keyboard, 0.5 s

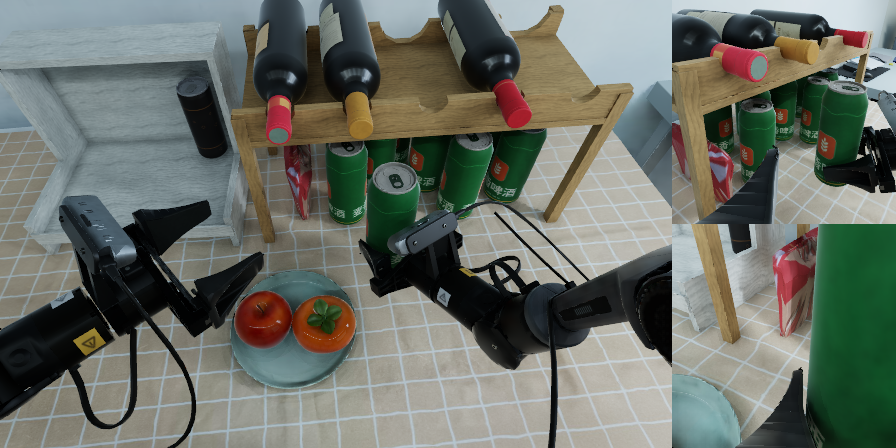R 57 502 366, -53 30 79, 83 2 55, 65. L -125 347 257, 73 9 68, 68 -3 -73, 89. Camera 595, -3 79 62, 100 3 0

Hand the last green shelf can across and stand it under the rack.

R> d22 f18 w64 k1 e13 x15 L> a3 f1 s2 q1 x1
